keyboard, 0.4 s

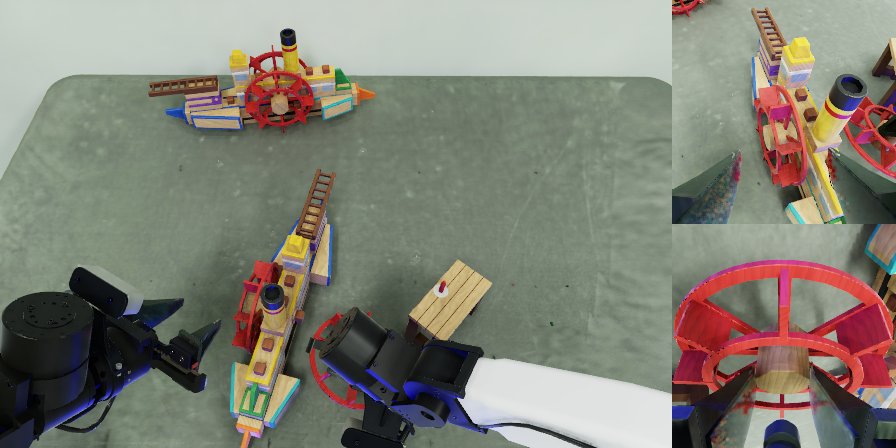R 35 643 236, -18 86 47, -93 -31 21, 31. L -162 525 235, 48 58 66, 85 -10 -52, 55. Camera 715, 0 82 57, 100 0 0

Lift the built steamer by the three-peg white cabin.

R> a6 r6 w15 k11 e18 j24 x31 L> d36 f25 s24 k2 q10 j6 x3
